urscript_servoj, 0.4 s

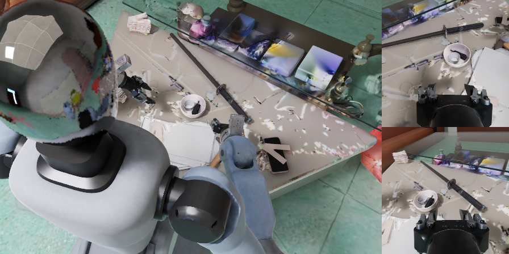R joints -70 56 16 118 46 -41 16, 479 -163 157, 73 28 -62, 26 -96 -13, 53. L joints -11 -35 69 -93 -63 27 12, 530 139 128, 35 -47 -81, -82 -56 -3, 68. Camera -194 -249 1163, 51 16 -84, 29 -96 0
servoj([-1.2250, 0.9837, 0.2789, 2.0556, 0.8003, -0.7196, 0.2803]) # right
rq_move(125) # right
servoj([-0.1891, -0.6032, 1.2032, -1.6318, -1.0922, 0.4749, 0.2140]) # left
rq_move(87) # left

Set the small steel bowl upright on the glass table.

servoj([-0.9031, 1.1385, 0.0417, 1.7359, 0.8152, -0.6795, 0.3364]) # right
rq_move(190) # right
servoj([-0.1058, -0.3114, 1.1664, -1.9030, -1.2363, 0.4073, -0.0171]) # left
rq_move(64) # left
